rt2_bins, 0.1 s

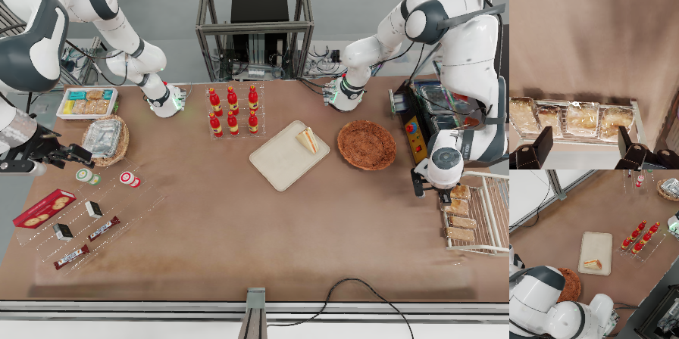R 596 272 149, 10 55 -83, -99 11 -5, 72. Camera 843 -492 1067, -37 -3 -93, 0 100 -3

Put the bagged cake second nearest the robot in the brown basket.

0 131 141 124 129 129 127 43
